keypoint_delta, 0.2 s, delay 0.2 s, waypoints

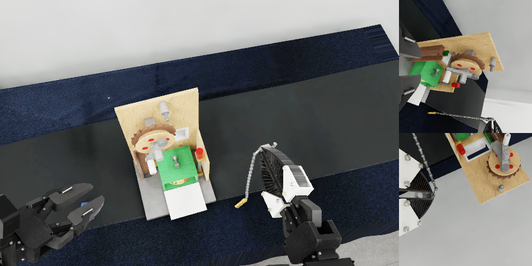R 136 742 322, -28 22 93, 38 -87 32, 10. L -212 769 243, 63 42 66, 72 0 -69, 26. Camera 1007, 0 90 44, 100 0 0

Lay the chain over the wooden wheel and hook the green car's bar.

R466466498471488492467508489 L500500500503500497497500503
